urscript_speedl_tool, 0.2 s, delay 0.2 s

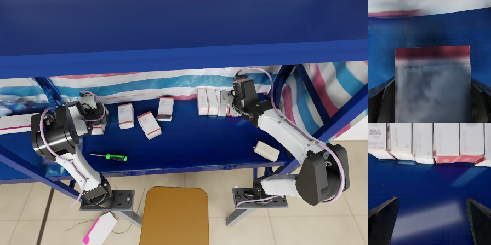R 208 682 532, -2 65 76, 100 -1 3, 87. L -442 822 599, -1 51 86, 100 0 1, 71. Camera 848, -1 83 56, 100 1 0

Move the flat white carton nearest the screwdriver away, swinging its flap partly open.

speedl(in_tool([0.000, 0.000, 0.000, 0.00, 0.00, 0.00]), a=5) # right
rq_move(0) # right
speedl(in_tool([0.064, 0.003, 0.002, 0.03, 0.63, 0.05]), a=5) # left
rq_move(78) # left
